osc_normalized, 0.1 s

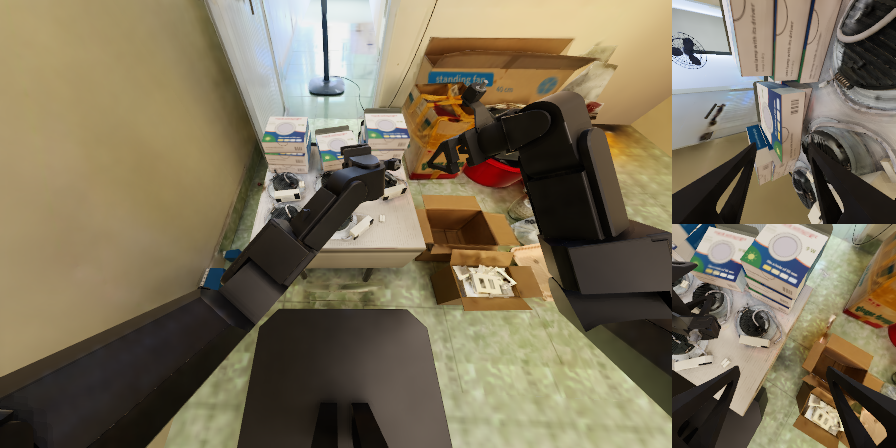R 585 -237 161, 49 29 -82, 50 -87 0, 99. L 639 -9 94, 86 20 -47, -46 -11 -88, 60. Base. Camera 221 27 463, 51 0 -86, 0 -100 0

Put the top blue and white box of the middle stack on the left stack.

[0.000, 0.000, 0.000, 0.000, 0.000, 0.000, -0.98, 0.061, 0.007, -0.025, -0.001, -0.007, 0.007, -0.24, 0.000, 0.000, 0.000]
